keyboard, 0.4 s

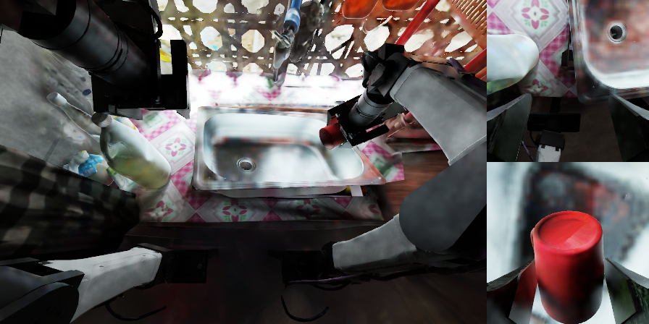R 294 441 305, 24 95 21, 36 12 -93, 72. L -151 248 223, -1 88 48, 100 0 3, 87. Camera 558, 0 90 43, 100 -1 0

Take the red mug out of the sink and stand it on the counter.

R> d44 r5 s18 i4 l9 x11
